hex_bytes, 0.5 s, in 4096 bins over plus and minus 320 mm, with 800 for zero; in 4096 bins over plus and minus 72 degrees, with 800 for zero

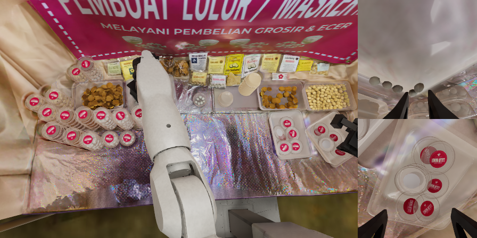R 628 678 124, 12 99 6, 58 -12 81, 74. L -128 744 287, -20 95 -24, 77 0 -63, 23. Base. Camera 775, 3 96 28, 100 -3 0

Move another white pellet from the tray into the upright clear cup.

8008008008008008002BE81B81685B8017FF804BC4800800800
